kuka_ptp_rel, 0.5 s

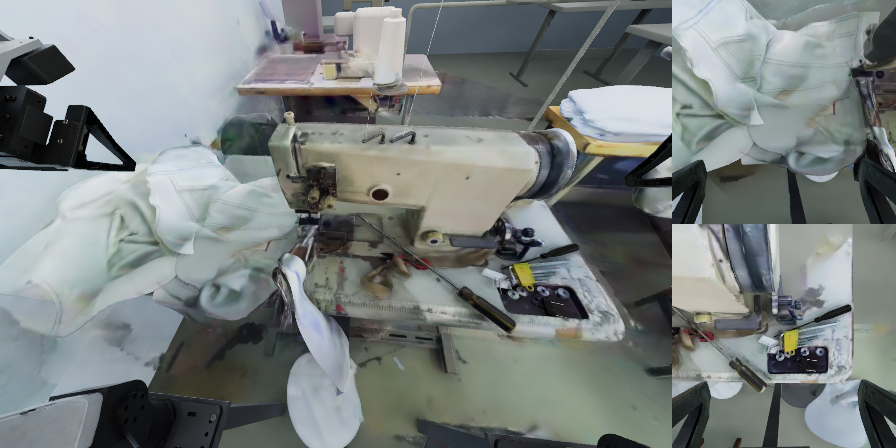R joints -13 78 98 -84 -6 -11, 279 -355 308, 46 1 -89, -1 -100 -2, 98. L joints 13 76 99 -84 7 12, 271 354 322, 50 -1 -87, 0 -100 1, 98. Camera 61 5 476, 62 9 -78, 9 -100 -5

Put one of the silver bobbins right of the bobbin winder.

R: PTP_REL {A1 -3.34, A2 -2.14, A3 -12.12, A4 7.83, A5 -0.90, A6 -3.20}
R: GRIP(24.6)
